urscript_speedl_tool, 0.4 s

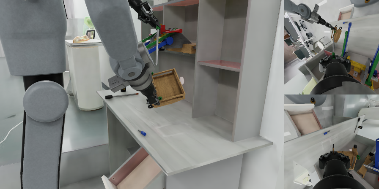R 59 264 773, 34 64 69, -24 -65 72, 6. L 71 -17 962, 65 67 -36, -18 60 78, 15. Camera 410, 0 28 96, 100 0 0

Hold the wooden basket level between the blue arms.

speedl(in_tool([-0.036, -0.008, 0.004, 0.25, -0.31, -0.58]), a=5) # right
rq_move(255) # right
speedl(in_tool([0.000, 0.000, 0.000, 0.00, 0.00, 0.00]), a=5) # left
rq_move(255) # left
